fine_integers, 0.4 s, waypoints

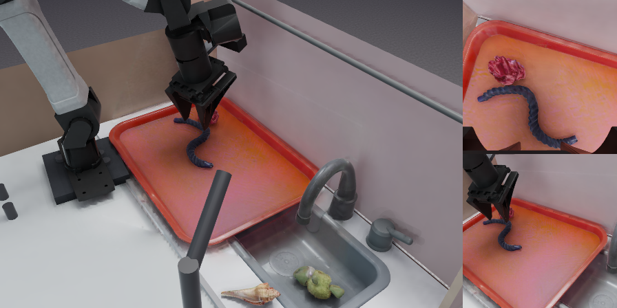R 217 -57 84, 29 14 -95, 39 -92 -2, 50. Camera -44 -704 557, 36 69 -63, 88 -47 0
21732,-5666,8426,-29605,-5945,-4846,4971

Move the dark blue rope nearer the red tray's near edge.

21881,-3938,8119,-29870,-6099,-4593,4977
